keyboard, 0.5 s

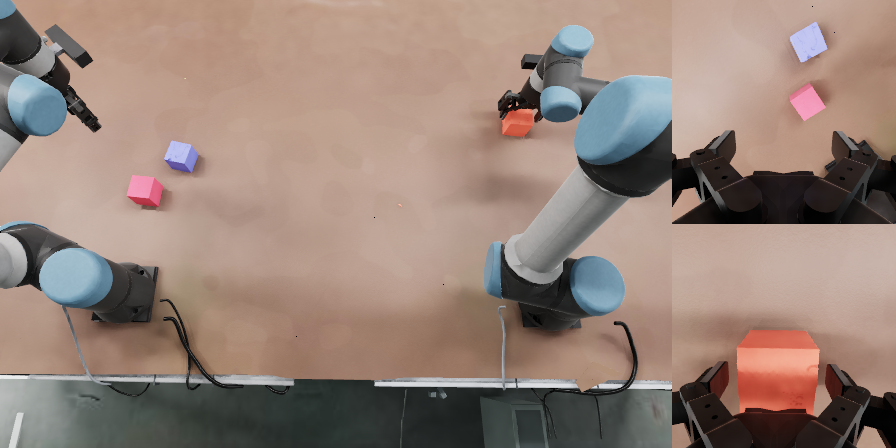R 495 1013 646, 0 100 0, 99 0 -10, 85. L -543 755 495, -4 100 -3, 75 1 -67, 85. Camera 1060, -1 95 32, 100 1 0

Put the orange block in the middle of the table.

R> f8 q1 x40
